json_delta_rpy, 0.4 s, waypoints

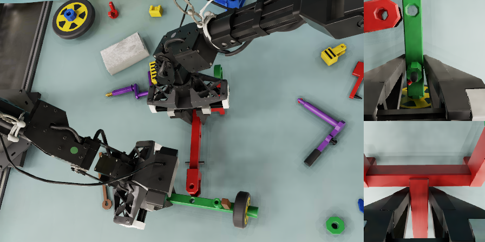R 20 -19 31, -17 1 -99, 6 -100 -2, 15. L -143 25 40, -11 -34 -93, -99 10 8, 15. Camera -244 -205 707, 34 29 -89, 10 -96 -27

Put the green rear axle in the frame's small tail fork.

{"right": {"position": {"x": 0.3, "y": 0.0, "z": 0.0}, "rotation": {"roll": 0.1, "pitch": 0.0, "yaw": 0.0}, "grip": 0.00}, "left": {"position": {"x": 6.4, "y": 0.2, "z": -0.2}, "rotation": {"roll": -0.1, "pitch": 0.1, "yaw": 0.0}, "grip": 0.00}}
